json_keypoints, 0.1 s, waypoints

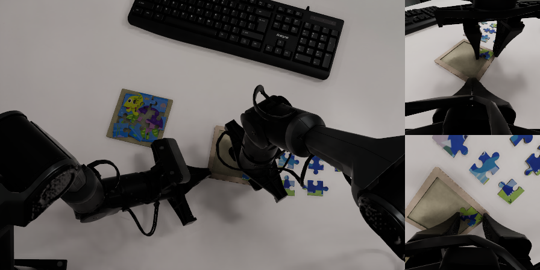R 224 -85 17, -6 3 -100, -83 -56 3, 40. L 219 4 15, 35 -77 -53, -91 -42 0, 0. Camera 7 -9 852, 33 2 -94, 3 -100 -1
{"right": {"points": [231.1, -88.5, 136.9, 248.6, -68.5, 16.1, 199.2, -101.9, 18.2]}, "left": {"points": [176.6, 96.9, 78.5, 209.9, 0.2, 15.0, 228.0, 8.5, 15.0]}}

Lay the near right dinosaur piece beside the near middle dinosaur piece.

{"right": {"points": [232.4, -83.9, 152.2, 249.8, -65.0, 31.5, 202.6, -98.6, 33.3]}, "left": {"points": [176.8, 97.3, 78.2, 208.8, 2.4, 11.5, 227.0, 10.8, 11.3]}}
